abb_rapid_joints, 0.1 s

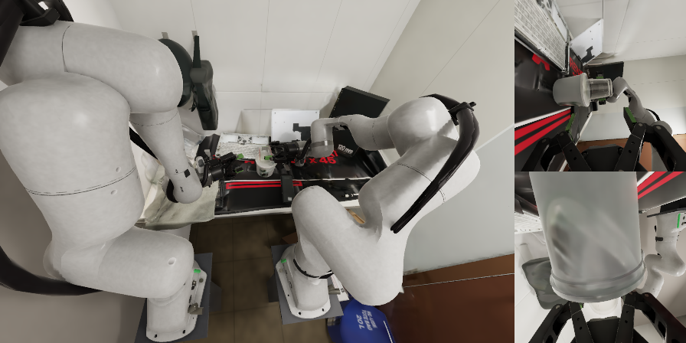R joints 112 -58 -131 -117 37 105 42, 486 -139 147, -9 100 1, -100 -9 0, 65. L joints -15 22 11 -153 -119 91 84, 432 -29 144, 42 -91 -4, 2 -3 100, 88. Camera -102 -7 719, 63 -11 -77, -11 -99 5
T_ROB_R: MoveAbsJ [112.0,-57.8,-131.0,-116.6,36.8,104.8,41.9], vmax, fine, tool0;
T_ROB_R: g_MoveTo 65.4;
T_ROB_L: MoveAbsJ [-14.6,21.8,11.4,-153.1,-119.0,91.1,84.3], vmax, fine, tool0;
T_ROB_L: g_MoveTo 87.6;

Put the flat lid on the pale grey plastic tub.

T_ROB_R: MoveAbsJ [111.9,-57.7,-131.3,-116.7,36.6,105.0,41.7], vmax, fine, tool0;
T_ROB_R: g_MoveTo 31.1;
